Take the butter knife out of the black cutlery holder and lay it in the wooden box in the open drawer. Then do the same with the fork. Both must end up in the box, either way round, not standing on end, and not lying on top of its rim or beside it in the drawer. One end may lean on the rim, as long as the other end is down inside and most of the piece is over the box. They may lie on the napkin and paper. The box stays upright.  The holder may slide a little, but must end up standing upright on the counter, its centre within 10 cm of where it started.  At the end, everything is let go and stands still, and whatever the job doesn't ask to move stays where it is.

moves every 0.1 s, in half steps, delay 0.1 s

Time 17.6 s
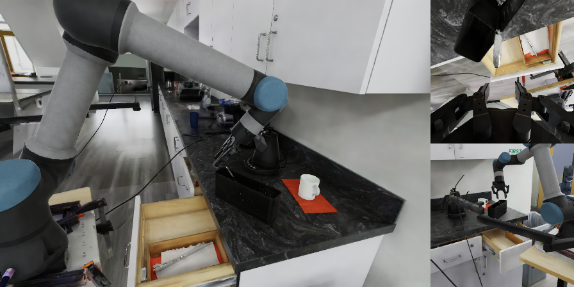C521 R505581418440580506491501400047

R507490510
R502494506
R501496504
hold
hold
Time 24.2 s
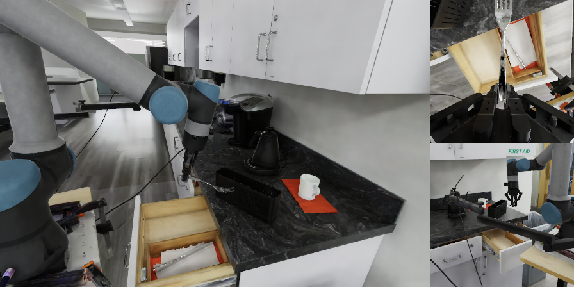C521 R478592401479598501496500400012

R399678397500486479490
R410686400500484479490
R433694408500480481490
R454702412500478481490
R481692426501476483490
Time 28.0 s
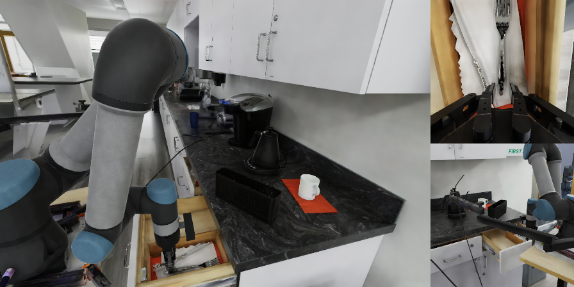C521 R472654374505600501524500403026

R494314500500500500540
R494324500500500500540
R492340500500500500540
R490386501500500500534
R492426500500500500520
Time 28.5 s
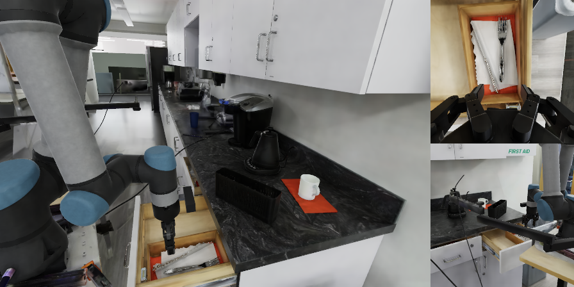C521 R472629374505600501524500403070

R494460502500500500511
R498482501500500500507
R498492501
hold
hold
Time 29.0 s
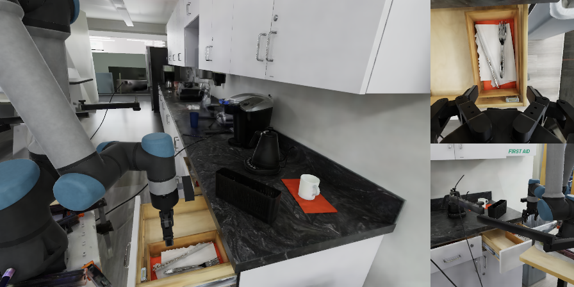C521 R472621374506600501524500403085

hold
hold
hold
hold
hold
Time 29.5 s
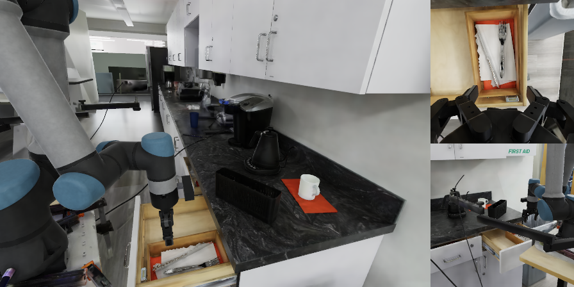C521 R472621374506600501524500403085

hold
hold
hold
hold
hold
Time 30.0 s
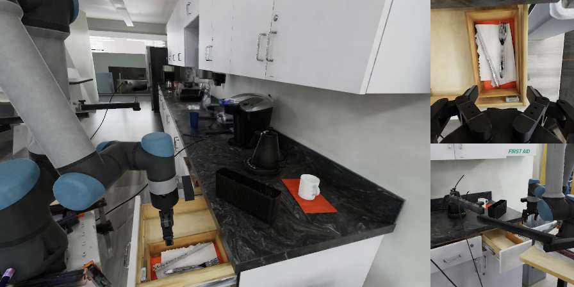C521 R472621374506600501524500403085

hold
hold
hold
hold
hold
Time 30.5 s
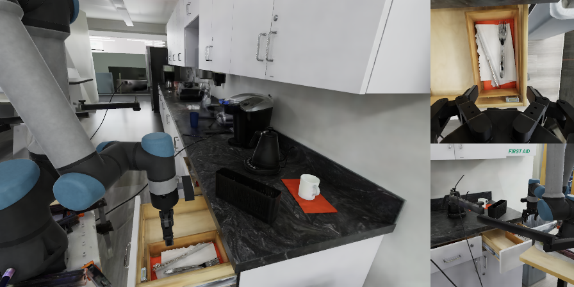C521 R472621374506600501524500403085

done
